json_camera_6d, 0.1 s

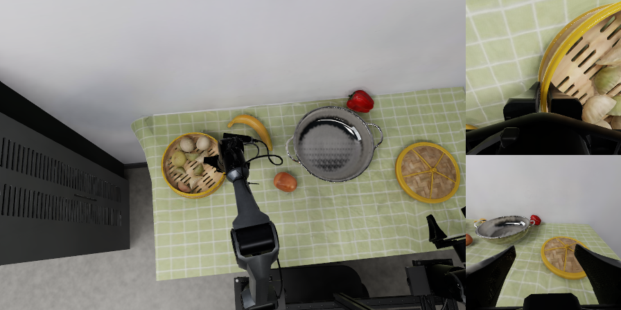R 625 175 875, -20 -86 47, 98 -21 3, 100. L -25 46 1014, -8 29 95, -99 -13 -4, 8. Camera 1058, 0 -26 -97
{"right": {"position": [0.625, 0.175, 0.875], "rotation": [-0.070, -0.461, -0.885, 0.977, -0.212, 0.033], "gripper": 0.100}, "left": {"position": [-0.025, 0.046, 1.014], "rotation": [-0.108, 0.948, -0.298, -0.991, -0.127, -0.044], "gripper": 0.008}}

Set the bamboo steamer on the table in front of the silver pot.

{"right": {"position": [0.625, 0.175, 0.875], "rotation": [-0.070, -0.461, -0.885, 0.977, -0.212, 0.033], "gripper": 0.100}, "left": {"position": [-0.026, 0.039, 1.005], "rotation": [-0.117, 0.952, -0.283, -0.990, -0.136, -0.048], "gripper": 0.000}}
